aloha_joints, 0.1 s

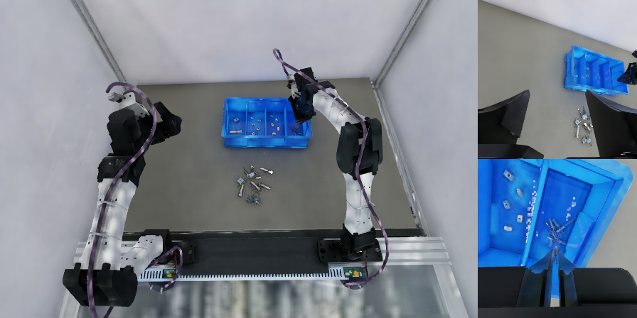R joints 14 126 108 -48 2 -2, 484 -185 83, 40 8 -91, 26 -96 3, 5. L joints -2 56 59 -25 7 -23, 332 267 300, 92 -14 -37, 2 -92 39, 84. Camera -149 21 952, 47 3 -88, -1 -100 -4
[-0.031, 0.977, 1.022, -0.433, 0.118, -0.394, 1.00, 0.246, 2.195, 1.891, -0.843, 0.038, -0.029, 0.06]

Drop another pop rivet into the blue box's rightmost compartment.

[-0.031, 0.977, 1.022, -0.433, 0.118, -0.394, 1.00, 0.235, 2.193, 1.843, -0.758, -0.015, -0.064, 0.00]
